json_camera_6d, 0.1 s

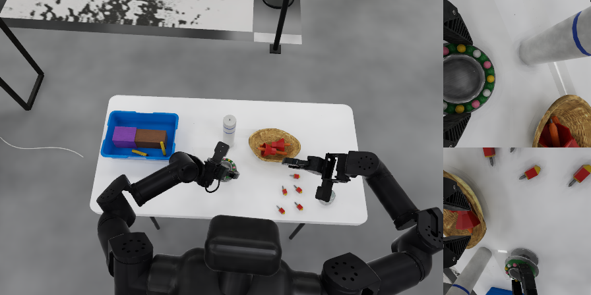R 272 65 1247, -56 -3 83, -79 -31 -54, 36. L 16 88 1344, 21 0 98, 87 45 -19, 92. Camera 1298, 1 -44 -90
{"right": {"position": [0.272, 0.065, 1.247], "rotation": [-0.269, 0.951, -0.151, -0.786, -0.308, -0.536], "gripper": 0.036}, "left": {"position": [0.016, 0.088, 1.344], "rotation": [0.436, -0.895, -0.094, 0.874, 0.447, -0.193], "gripper": 0.092}}

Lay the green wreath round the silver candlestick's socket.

{"right": {"position": [0.272, 0.065, 1.247], "rotation": [-0.269, 0.951, -0.151, -0.786, -0.308, -0.536], "gripper": 0.036}, "left": {"position": [0.015, 0.089, 1.346], "rotation": [0.425, -0.896, -0.129, 0.874, 0.443, -0.198], "gripper": 0.078}}
